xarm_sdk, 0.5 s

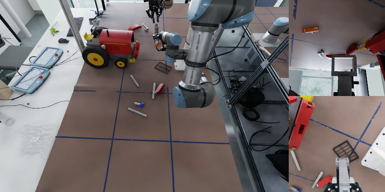R 327 -22 385, -18 38 -91, -91 -42 0, 32. L 313 8 286, 38 -82 -42, 91 42 0, 21. Camera 375 1114 1009, 2 -56 -83, -100 -3 0
right.set_servo_cartesian([326.8, -22.4, 384.9, 179.8, 25.0, -65.5])
right.set_gripper_position(310)
left.set_servo_cartesian([312.9, 7.8, 286.3, -179.9, 64.9, 114.6])
left.set_gripper_position(205)

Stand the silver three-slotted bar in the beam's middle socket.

right.set_servo_cartesian([319.1, -5.6, 326.4, 179.3, 25.1, -66.1])
right.set_gripper_position(308)
left.set_gripper_position(0)
